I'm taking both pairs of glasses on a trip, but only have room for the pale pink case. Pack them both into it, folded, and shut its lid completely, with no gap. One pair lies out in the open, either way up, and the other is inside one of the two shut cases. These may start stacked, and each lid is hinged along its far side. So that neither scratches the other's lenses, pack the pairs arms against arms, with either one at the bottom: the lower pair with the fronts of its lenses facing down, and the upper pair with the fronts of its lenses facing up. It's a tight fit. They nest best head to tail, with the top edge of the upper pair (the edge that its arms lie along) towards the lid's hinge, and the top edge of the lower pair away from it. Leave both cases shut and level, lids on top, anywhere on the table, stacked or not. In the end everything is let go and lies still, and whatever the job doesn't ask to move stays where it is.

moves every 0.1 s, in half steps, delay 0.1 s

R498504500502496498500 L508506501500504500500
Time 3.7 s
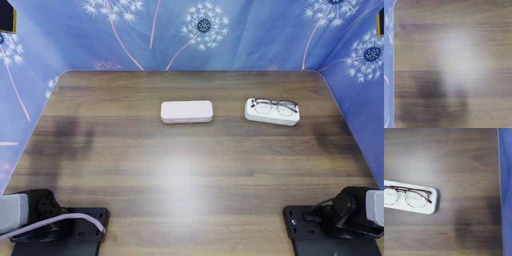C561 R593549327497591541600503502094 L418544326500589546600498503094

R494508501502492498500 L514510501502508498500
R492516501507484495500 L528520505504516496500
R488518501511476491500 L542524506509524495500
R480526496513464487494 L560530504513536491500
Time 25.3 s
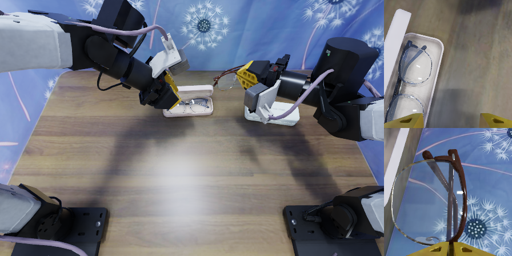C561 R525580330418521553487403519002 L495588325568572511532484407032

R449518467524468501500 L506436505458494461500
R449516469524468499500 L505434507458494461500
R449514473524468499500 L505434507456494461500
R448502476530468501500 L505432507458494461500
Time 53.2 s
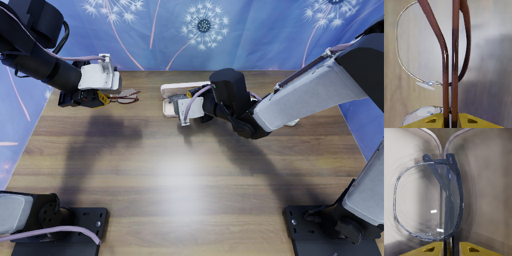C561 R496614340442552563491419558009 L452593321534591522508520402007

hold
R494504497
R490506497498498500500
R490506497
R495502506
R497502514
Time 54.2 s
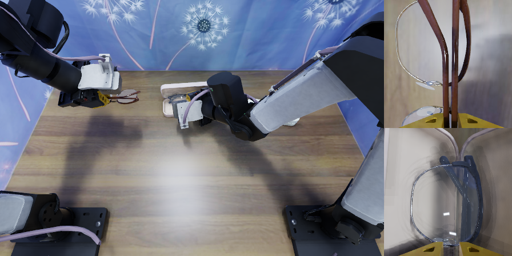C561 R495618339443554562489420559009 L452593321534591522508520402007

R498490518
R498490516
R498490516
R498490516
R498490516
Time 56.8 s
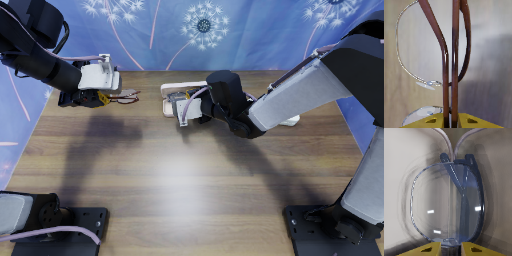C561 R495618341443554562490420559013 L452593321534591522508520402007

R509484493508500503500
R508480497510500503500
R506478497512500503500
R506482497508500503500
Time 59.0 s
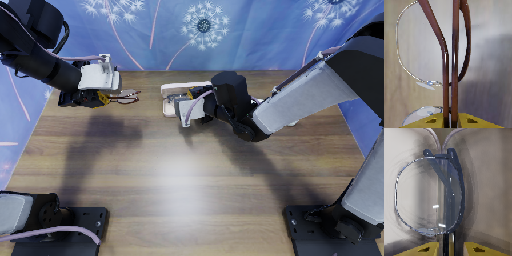C561 R496615340442549565491416554014 L452593321534591522508520402007

R489500511
R489502511
R487502513
R486504515
R484504514
R487510513
R489516511
R489518511
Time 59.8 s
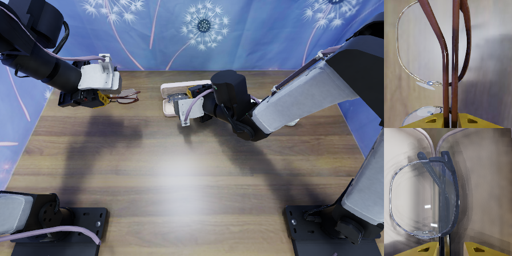C561 R495614341442548566492416553014 L452593321534591522508520402007

R491516509
R491514509
R489514509
R489514509
R489514509
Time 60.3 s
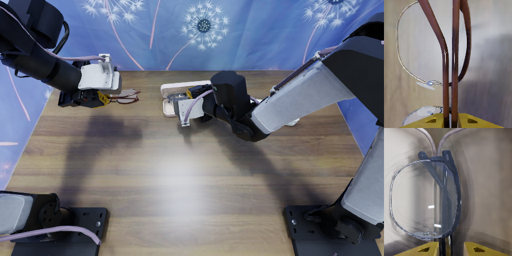C561 R495614341442547566492416553014 L452593321534591522508520402007

R493512505
R496506504
hold
hold
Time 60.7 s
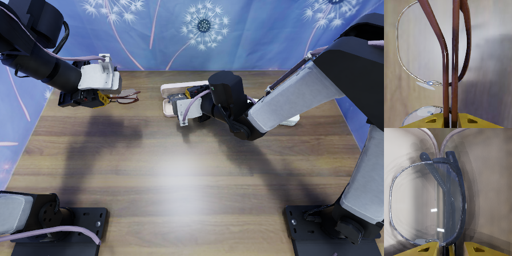C561 R494616342442548566491416554014 L452593321534591522508520402007

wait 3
R500502502
R500504502
R500506502
R500506502
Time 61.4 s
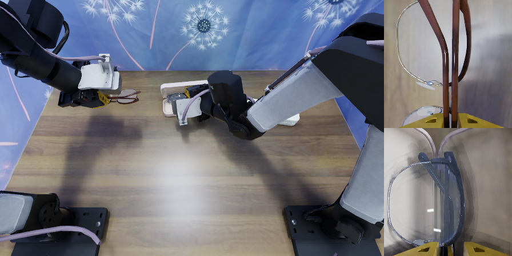C561 R494616343442547566492416553014 L452593321534591522508520402007

R502508500
R502508500
R502510498
R502508498496500498495
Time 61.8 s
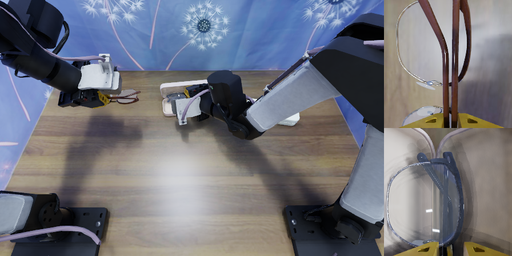C561 R494616343441547566492415553014 L452593321534591522508520402007

R504510498496500498495
R504508498498500498495
R502504498498500500495
R504506498498500500495
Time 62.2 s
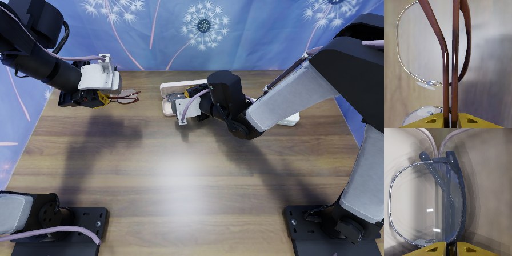C561 R493616343442547566492416553004 L452593321534591522508520402007

R504506498
R504506498
R504506498
R504506498
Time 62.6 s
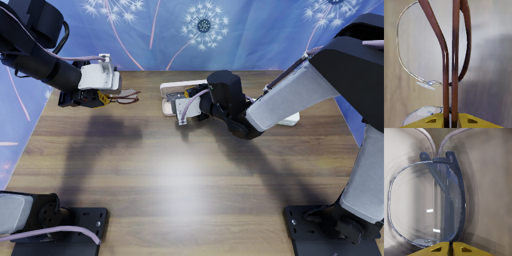C561 R493616343441547566492416553001 L452593321534591522508520402007

R504506498498500498506
R504506498
R504506498
R504506498
R504506498
R504506498
R504506498
R504506498
R504506498
R504504498
R502504498
R502504498
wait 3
R500500498
R500498496
R496494498
R494488499500498502500
R494486497498500500500
R492486495
R492486497498502500500
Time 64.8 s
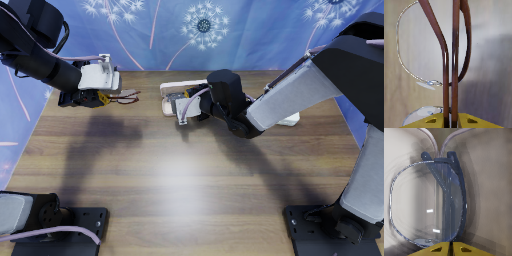C561 R494616343442549565490416554001 L452593321534591522508520402007

R490484497498504500500
R490484497496504498500
R492482497498506498500
R496484498498508496500
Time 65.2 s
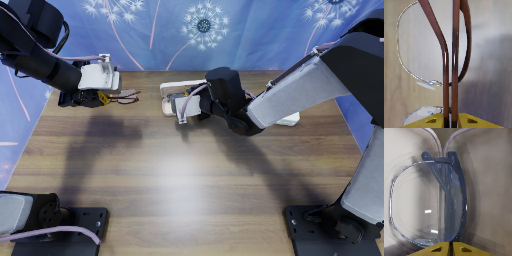C561 R494616343443552564489419557001 L452593321534591522508520402007

R496486496500508496500
R496484498502508498500
R494484499504506498500
R494484501504504500500
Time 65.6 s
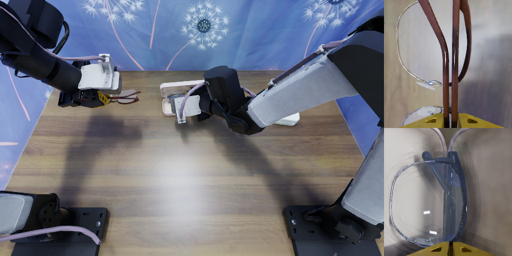C561 R494616342446555563488420559001 L452593321534591522508520402007

R494484501
R494484501
R494484501
R494484503
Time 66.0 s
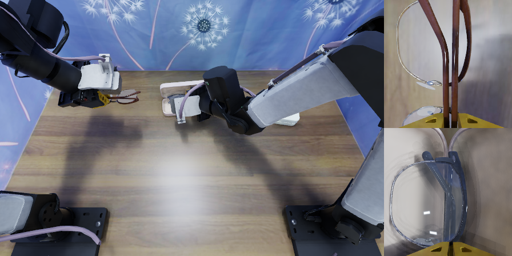C561 R494616342446555564488420559001 L452593321534591522508520402007

R494484503
R494486503
R496488504
R496488504
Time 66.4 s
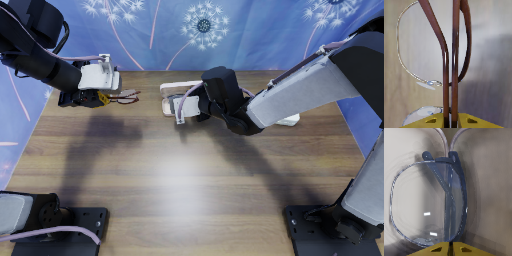C561 R494616342448556564488420559001 L452593321534591522508520402007

R496490504
R496488504
R496490504
R496490504
R496490504
R496490504
R496490504
R496490504
R496490502
R496490502
R496492502
R496492502
R496494502
R496496500
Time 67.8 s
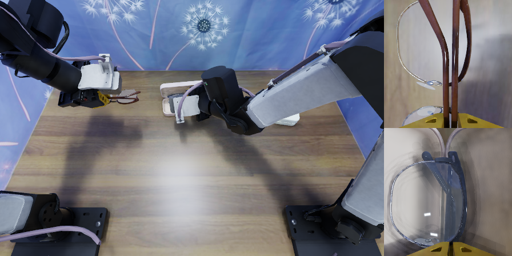C561 R494616342448555565488420559001 L452593321534591522508520402007

R496498498
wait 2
R498496496
R501494494498500500500
R503492490496500500500
R505494486494500499500
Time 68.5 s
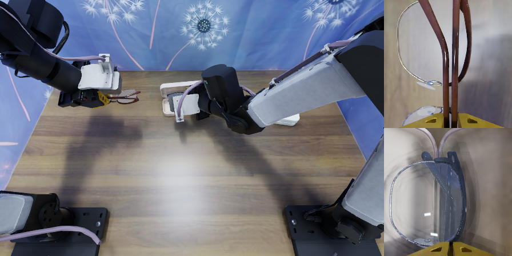C561 R494614342448555565489420559001 L452593321534591522508520402007

R506496483492500499500
R506500481490500497500
R508498477488500497500
R511494473486500497500
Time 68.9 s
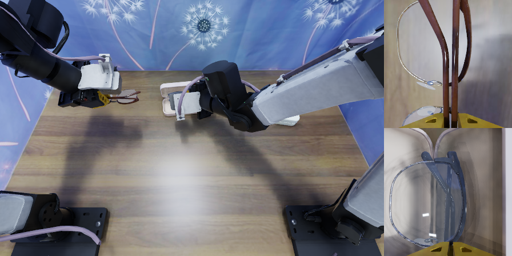C561 R495612341449558564489422561001 L452593321534591522508520402007

R517484472480502496500
R523478470476502498500
R537470474476502499500 L512502499
R548464479479500504500 L526502501
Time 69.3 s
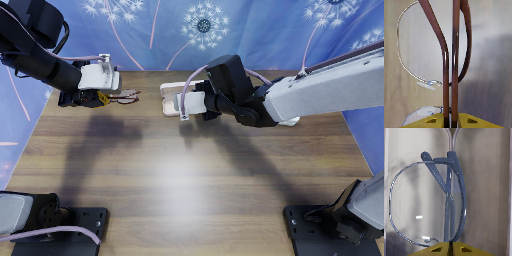C561 R500610336453567558486430570001 L452593321534591522508520402007

R564470485483500506500 L546504503
R578482486483500504500 L560506502
R575506478482496500500 L554508502
R571518471482494498500 L560504500498494502500
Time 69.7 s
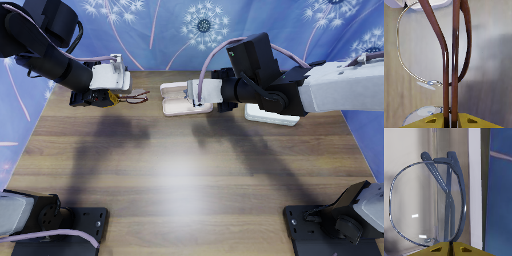C561 R509600335452569555491434575001 L459593321536591522507521402007

R572518469482492496500 L572500503500492504500
R574516467484490496500 L580496504500492502500
R572512469486490499500 L582492509500490502500
R570514469484490498500 L583488517504488502500
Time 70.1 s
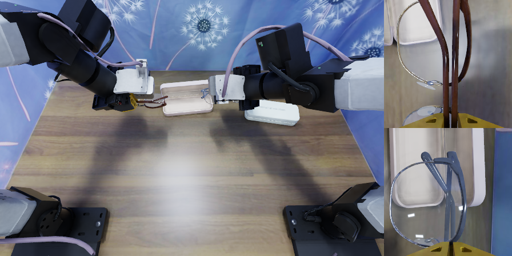C561 R521597334453572551491439578001 L471595319535592519505518402007

R570516467484490498500 L588486519506488501500
R545520473488490499500 L561488516504488500500
R543518472488488501500 L558496522504488500500
R551520469484488500500 L565504529506490501500
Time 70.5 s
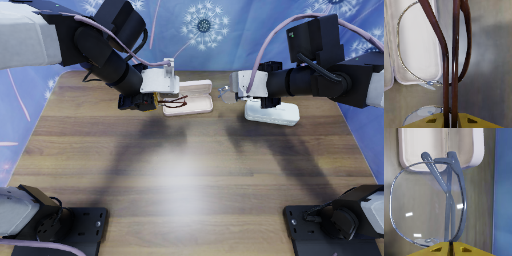C561 R532595332453574548491442581001 L483595320535592519507518402007

R565514471484490500500 L583510531506492501500
R539508478490490501500 L558504522504494502500
R524506482494488501500 L549508527506492501500
R518504486494488503500 L547510533508494501500
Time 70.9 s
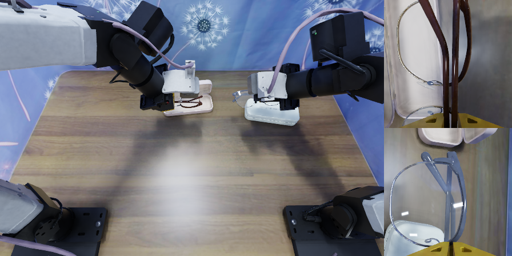C561 R541595329454577543491447585001 L493599323534592519509517402007

R521502488494492503500 L551514533506496501500
R517498494496492504500 L545514527504496500500
R513496495498492504500 L540506524506496501500
R506498497498492504500 L534502524508496499500
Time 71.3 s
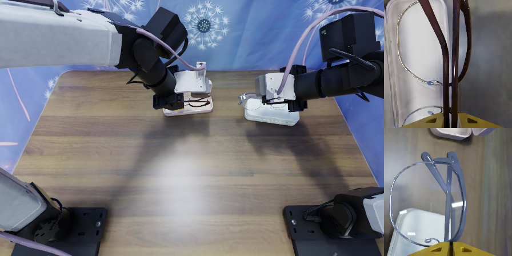C561 R545595327453579540490450586001 L499603326533592519510517402007

R500502496498492504500 L530500521508498499500
R498502496498494504500 L526500521506498501500
R498504496498496504500 L526498519506498501500
R498504496 L528498519508498501500
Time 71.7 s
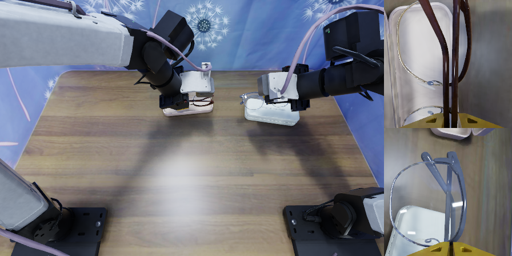C561 R546595327452578540489449585001 L502605328533592520511517402007

R498506496 L526500517508498499500
R498506498 L524498517508498499500
R500508498 L519494514506498501500
R500508498 L517492512
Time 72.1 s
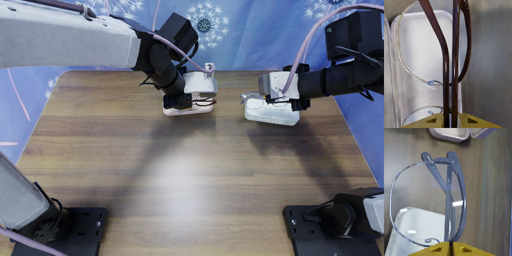C561 R545594327451577540489449585001 L503607329533592521512518402007

R500508498 L515490510506500501500
R500506498 L513490507
R500504500 L513490507
L513490507
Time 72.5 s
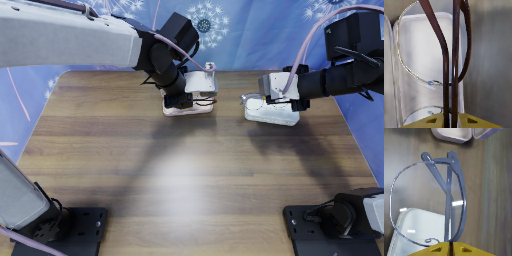C561 R545595327450578539488450586001 L504607330533592521512518402007

L510494505
L504498502
hold
hold
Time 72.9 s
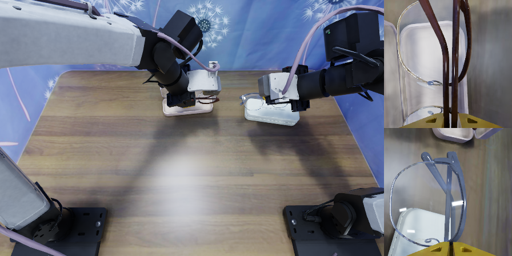C561 R545595327450578538488450586001 L505606330533592523511520403007

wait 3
L492510503498496500500
L485518508498492502500
L472540513495486506500
L462556516493480509500
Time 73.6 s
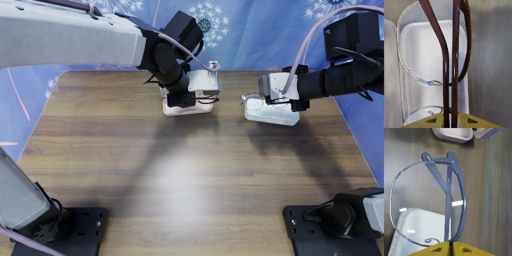C561 R545595327450578538488450586001 L506607331532592523513520403007

L460562514491482509500
L459564510491484509500
L465558504491488509500
L470556499491492507500
